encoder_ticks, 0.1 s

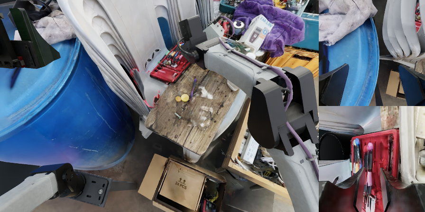R joints 35 151 129 -19 25 63, 574 35 38, 80 4 -60, -36 -76 -54, 26. L joints 17 59 75 -52 13 9, 276 364 305, 82 1 -57, 2 -100 0, 87. Camera 62 0 558, 42 18 -89, 20 -97 -10
2448,3771,3512,1836,2334,2765,26,2240,2722,2905,1455,2197,2152,87

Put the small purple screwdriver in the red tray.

2475,3627,3402,1801,2359,2694,27,2240,2722,2905,1455,2197,2152,87
